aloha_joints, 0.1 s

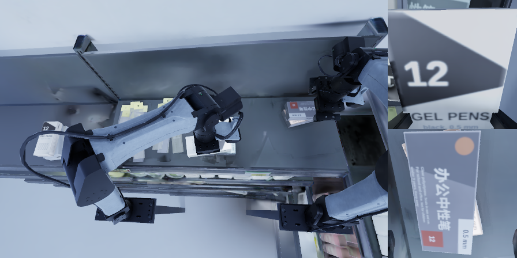R joints -5 101 80 -62 -1 85, 349 -337 105, 12 1 -99, -99 -1 -12, 97. L joints -54 108 91 -72 0 27, 211 25 116, 0 -1 -100, -99 -16 0, 57. Camera 11 -2 710, 38 11 -92, 4 -99 -10
[-0.937, 1.883, 1.583, -1.261, -0.001, 0.474, 0.59, -0.079, 1.771, 1.391, -1.075, -0.016, 1.485, 0.99]

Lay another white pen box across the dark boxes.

[-0.971, 2.002, 1.595, -1.168, 0.003, 0.593, 0.30, -0.079, 1.771, 1.391, -1.075, -0.016, 1.485, 1.00]
